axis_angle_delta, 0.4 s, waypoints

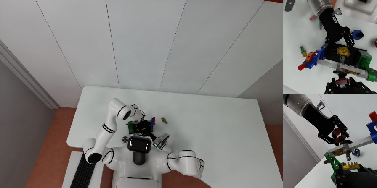R 290 -3 113, 64 76 -11, 60 -58 -55, 48. L 355 23 187, 29 -9 -95, -38 90 -20, 42. Camera -161 6 1423, 51 2 -86, 8 -100 3

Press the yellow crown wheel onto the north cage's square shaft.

right position: 0.4 0.0 0.2; rotation: -0.58 0.71 -0.40 1.2; gripper: 0.3
left position: 0.0 0.0 0.0; rotation: -0.22 0.63 -0.75 0.1; gripper: 0.0
